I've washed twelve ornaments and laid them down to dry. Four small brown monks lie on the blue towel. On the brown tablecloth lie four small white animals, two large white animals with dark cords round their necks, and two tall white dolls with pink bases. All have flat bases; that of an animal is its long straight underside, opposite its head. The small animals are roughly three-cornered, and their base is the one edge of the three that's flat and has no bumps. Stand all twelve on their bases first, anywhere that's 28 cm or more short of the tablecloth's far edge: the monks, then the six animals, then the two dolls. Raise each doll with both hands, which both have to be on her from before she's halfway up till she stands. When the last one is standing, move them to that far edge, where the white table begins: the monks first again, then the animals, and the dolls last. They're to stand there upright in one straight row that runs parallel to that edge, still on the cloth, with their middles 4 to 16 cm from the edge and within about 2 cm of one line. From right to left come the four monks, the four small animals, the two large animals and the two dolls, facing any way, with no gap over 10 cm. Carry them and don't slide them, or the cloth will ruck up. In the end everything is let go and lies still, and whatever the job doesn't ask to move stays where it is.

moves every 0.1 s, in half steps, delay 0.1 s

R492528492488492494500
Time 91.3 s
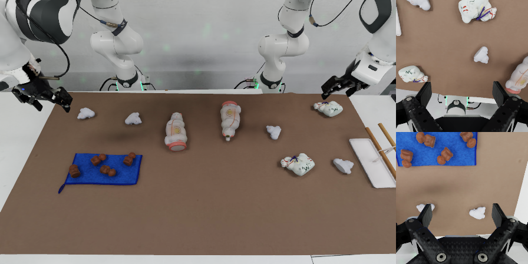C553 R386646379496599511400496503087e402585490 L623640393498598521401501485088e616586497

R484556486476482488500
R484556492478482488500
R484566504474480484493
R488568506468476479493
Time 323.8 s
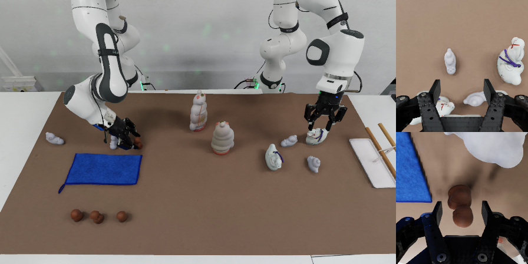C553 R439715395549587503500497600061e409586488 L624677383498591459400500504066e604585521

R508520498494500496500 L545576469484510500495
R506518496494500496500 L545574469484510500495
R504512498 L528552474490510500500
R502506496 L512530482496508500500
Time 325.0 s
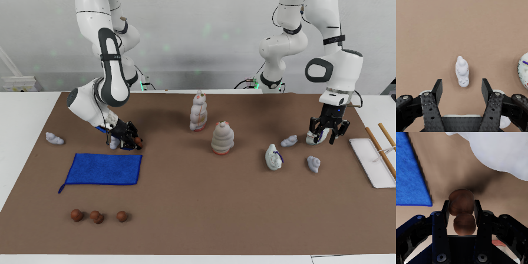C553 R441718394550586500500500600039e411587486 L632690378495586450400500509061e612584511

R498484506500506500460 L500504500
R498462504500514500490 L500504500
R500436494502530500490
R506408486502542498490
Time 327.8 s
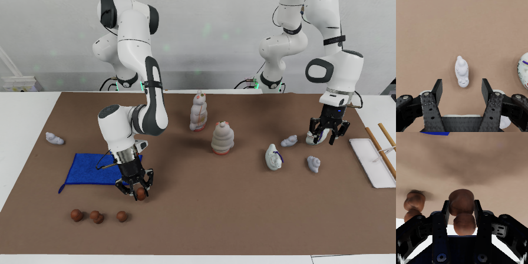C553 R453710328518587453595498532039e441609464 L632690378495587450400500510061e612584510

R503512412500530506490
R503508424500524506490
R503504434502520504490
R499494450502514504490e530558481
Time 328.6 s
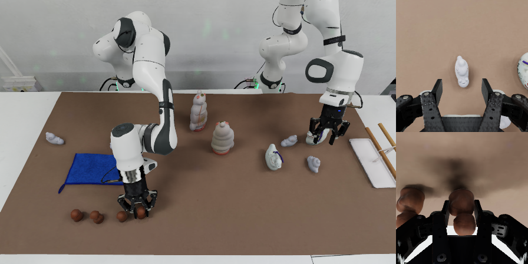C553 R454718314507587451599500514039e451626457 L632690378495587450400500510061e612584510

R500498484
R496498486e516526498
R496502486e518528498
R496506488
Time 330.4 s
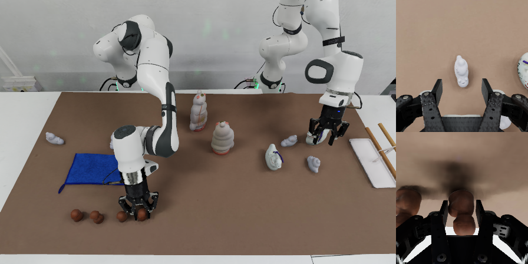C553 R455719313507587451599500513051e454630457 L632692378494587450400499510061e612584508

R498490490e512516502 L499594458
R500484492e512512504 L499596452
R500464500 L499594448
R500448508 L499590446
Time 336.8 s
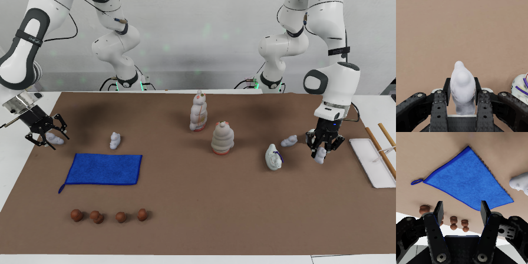C553 R370692377548581466563495578058e400586487 L624693364494587450401500511036e615586497

R496504498
R494504498
R494504498
R496504498
R496504498
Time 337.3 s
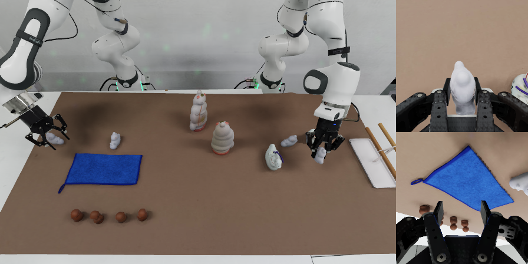C553 R370693376548581466563495578058e400586486 L624693364494587450401500511036e615586497

R498504498
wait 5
R474504516500494500500 L474496488
R449506533498488498500 L448490475500502500490
R427506549496484496500 L425486463
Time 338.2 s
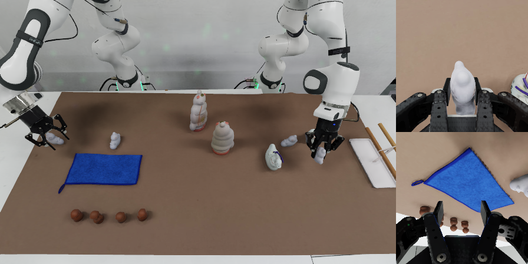C553 R369693377548581467562495579058e401586486 L623692364495587451401500511036e615586497

R437498537496488496500 L435488463
R437498531494488494500 L433496457500502502490
R442502527494486494500 L433504453
R433508531492482492500 L421510447500502500490
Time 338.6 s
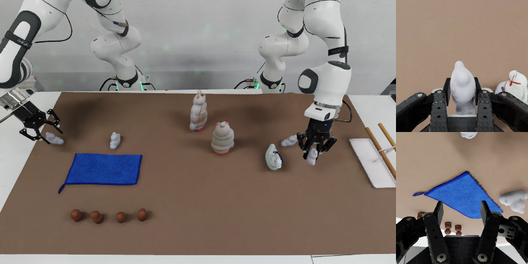C553 R359695386551580470556496583058e400588482 L612689360494587450401501513036e614586496

R446508521494488494500 L437512453
R442516523494488494500 L433512451
R442522523494486494500 L429510447500502502490
R436526529494484494500 L419508443
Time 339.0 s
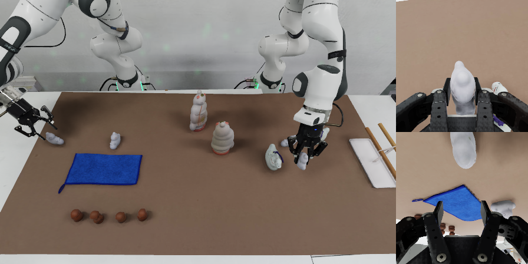C553 R350698393555579472549497587058e399591475 L602690355494587450401501514036e613587492

R446518519494488494500 L433508451
R444520519494488494500 L429508451502502504490
R442522519492486492500 L427510449
R434526525490484492500 L417508445
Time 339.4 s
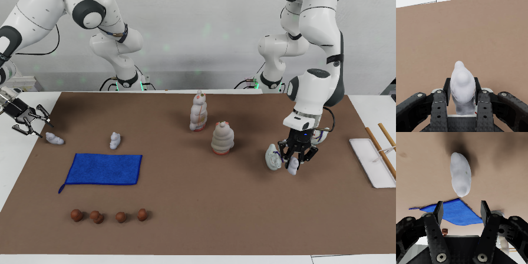C553 R342703399558577475543497590058e396596467 L592690350494587450401501515036e612589486

R444520517492488492500 L431508453
R462510503494492494500 L429510451500502502490
R484498488494496496500 L427510447
R496488480494498496500 L417510443500502502490
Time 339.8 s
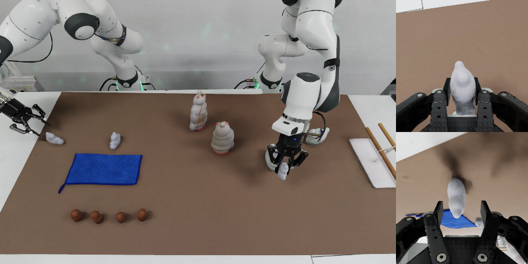C553 R334707404561576477538498593058e390601461 L581689345493587450401501515036e610591481

R502482478494498496500 L433510451
R500482482494500496500 L431512449
R500482484494500496500 L429512447502502502490
R498486488 L419510443
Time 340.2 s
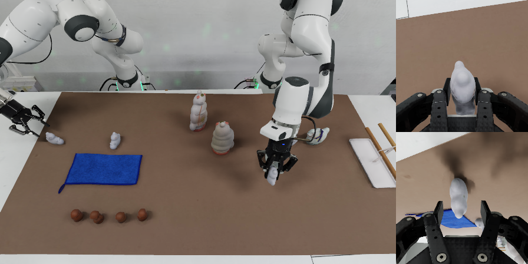C553 R334707403561575477537498593058e390602460 L571690340492587450401501517036e608594476

R496492494 L435510451
R494496498 L431512447
R496500502 L427512445500502500490
L417512441
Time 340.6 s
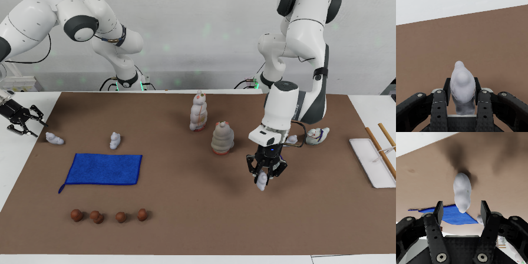C553 R334705402562574476537500593058e390602460 L560689335492587451402501518036e605597470

L433512451
L429514449
L427514445
L417512441500502502490
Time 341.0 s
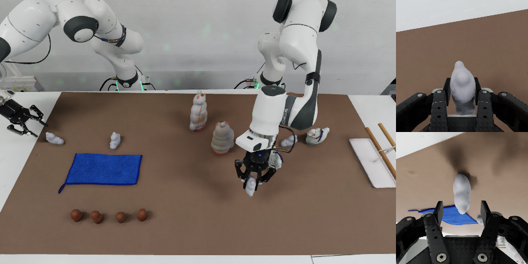C553 R334706402562574476537500593058e390602460 L550689330492587451402501519036e601602465

L433512449
L429514447
L427516445
L417516441
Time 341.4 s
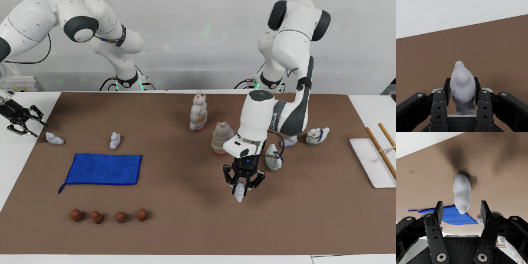C553 R334706402562574476537500593058e390602460 L540689325491587451402501520036e597607459

L431516449
L429528447500500502490
L429540445
L423548441500502502490
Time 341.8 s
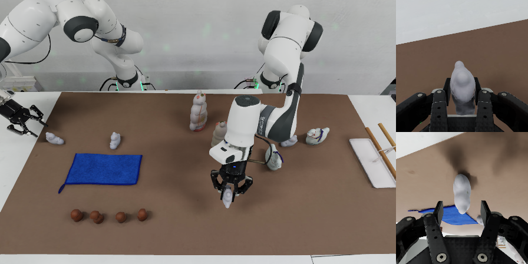C553 R334706402562574476537500593058e390602460 L529690320491587452402501521036e591615454

L441542449
L453562455
L467578459
L471590466
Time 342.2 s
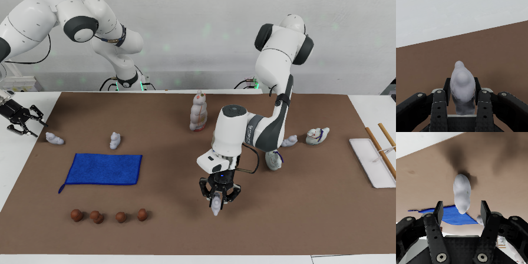C553 R334706402562574476537500593058e390602460 L520696316490587452403501522036e586625449

L477574470
L478568474
L482558474
L488554476
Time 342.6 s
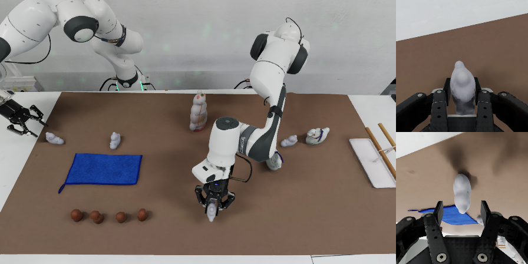C553 R334705402562574476537500593058e390602460 L517707314491588453403502522036e583633446

L490548478
L492544480
L494540482
L496534484
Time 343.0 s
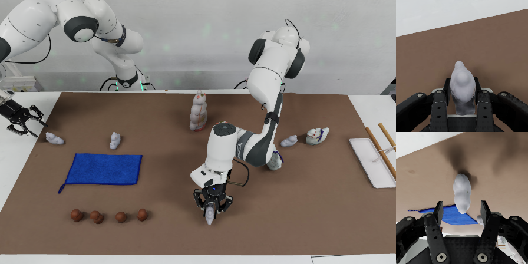C553 R334705402562574476537500593058e390602460 L516712313491588453403502522036e582637444

L496532486
L496532486
L496528486
L498528486
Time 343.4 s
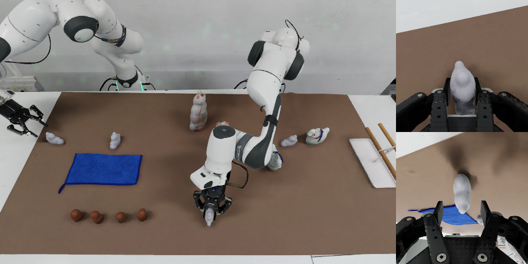C553 R334705402562574476537500593058e390602460 L516715313491588453403502522036e582638444

L498528486
L498524486
L498520486
L498516486
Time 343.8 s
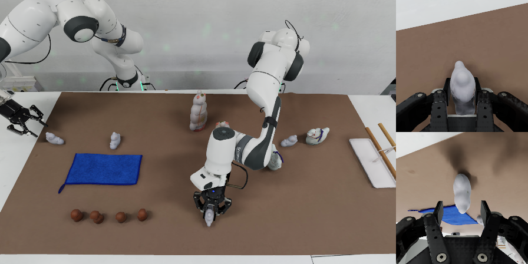C553 R334705402562574476537500593058e390602460 L516717313491588453403502522036e582639444

L498514486
L498514488
L498510492
L498506494
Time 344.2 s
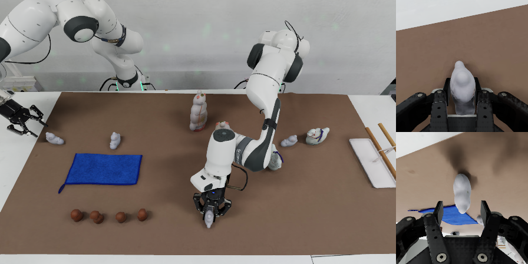C553 R334705402562574476537500593058e390602460 L516718312490587452402501522036e581641443

hold
hold
L502502504
L502502504
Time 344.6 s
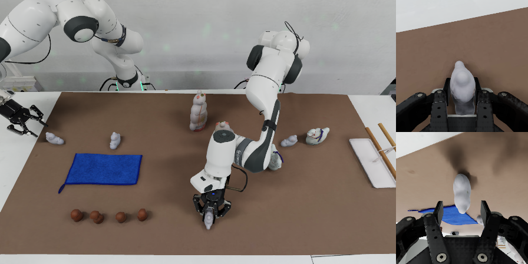C553 R334706402562574476537500593058e390602460 L516719311490587451402501522036e581642443

L502502504
R518520492 L502502504502502500519
R536542487 L502502504502502500519
R546556481 L502500504502502500519
R548564479500502502500 L502496504502502500512
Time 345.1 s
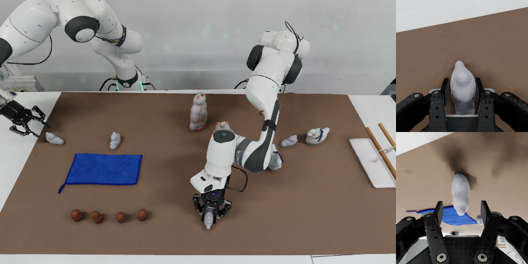C553 R337708401563574476537499593058e391602460 L516719311490587451402501522048e581642443

R536560481 L502476510
R524552484 L502458516
R512542488 L506430526
R506534490 L511410536502500500500
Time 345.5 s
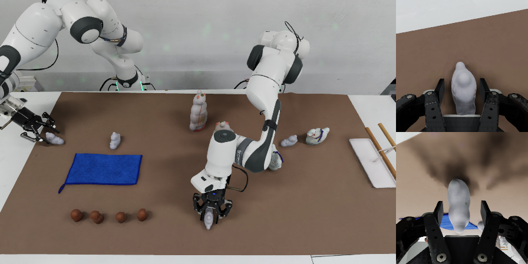C553 R343715399563574476538498593058e393603458 L516717310489586451402500521054e582641443

R502526490 L513418540
R498518490 L529420552510490500500
R496514492 L541424559514482502500
R496512492 L547424563516476504500
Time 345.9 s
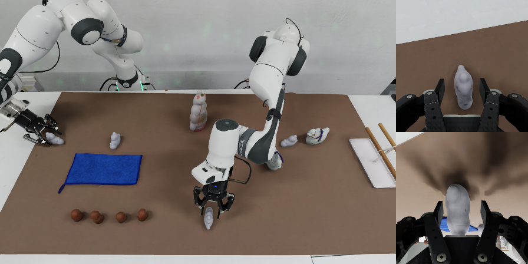C553 R344717399563574476538498593058e394603457 L517705312490586450402500519054e583633446

R496512492 L557426567518468506500
R496512492 L565430571518462508500
R496512494 L555450561516470506500
R498510496498500500460 L563458563516466506500
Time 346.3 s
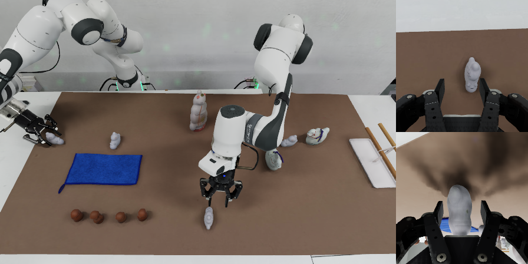C553 R344718398562574475538499593058e394604457 L523695318494589455400495504054e586623450

R498506498500500500460 L571464565518460508500
R498502500500500500460 L557474555514468506500
R496498500500500500460 L563474559514466506500
R498498500500500500464 L569476567514460506500
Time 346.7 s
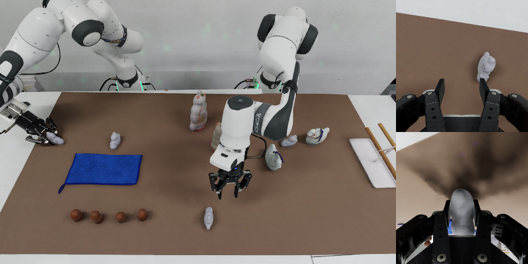C553 R344719398562574475538499593035e394604456 L532690324499591460401492486054e589616454

R498498500500500500464 L557482559512468504500
R498498498500500500464 L565482565512466504500
L571482571514462506500
L559486563512468504500
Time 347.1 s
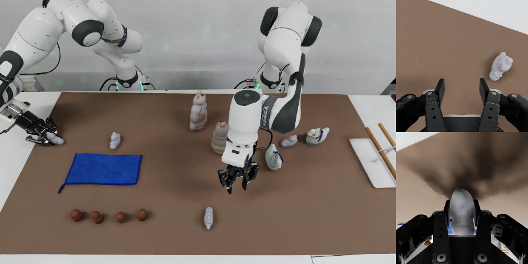C553 R344719398562574475538499593035e394604457 L540689329503593464405492469054e591610458

R498474498500504500490 L565486567510466504500
R498448498500508500490 L571488571510462504500
R498444498500508500490 L559492565510468504500
R520424490500514498490 L559490565510468504500
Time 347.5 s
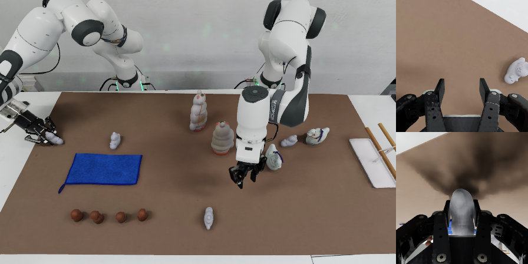C553 R343718398561575474539500592035e394604457 L549688335508595469413492452054e593606462

R544412485500518498490 L559490567510466504500
R560410483502518498490 L559490565508466502500
R574428487502516496490 L553490561508470502500
R578450495502514494490e512434602 L543490555506474502500
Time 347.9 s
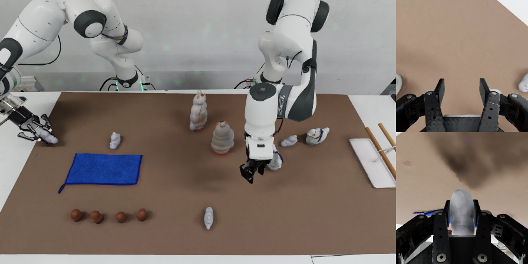C553 R344708393558576469546501589035e397599463 L558688340512596474422493438054e596602466

R572468503502512494490e502446592 L533490551506478502500
R562476509502510494490 L527492544504482502500
R556478511502506494490 L521492540504486502500
R548478511502504494490 L517492538504488502500
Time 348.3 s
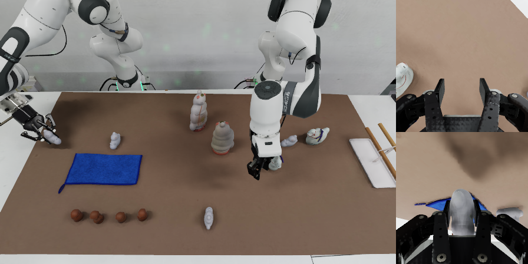C553 R352705390556575465552502586035e399593471 L563688344515596477429494430054e597600468

R542480511502504494490 L515490536504490502500
R540482511504504494490 L513490534504492502500
R538482513504504496490 L513488534504492502500
R538482511502504496490 L513490534504490502500
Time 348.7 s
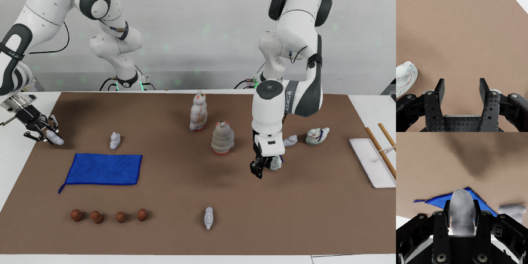C553 R355704388555575463554501584035e400591474 L565688345516596478431495427054e598599469

R536482513 L511490532502492502500
R532482517502500494490 L507490530502494502500
R526484518502500494490 L504490528
R522486518504500494490 L502488524
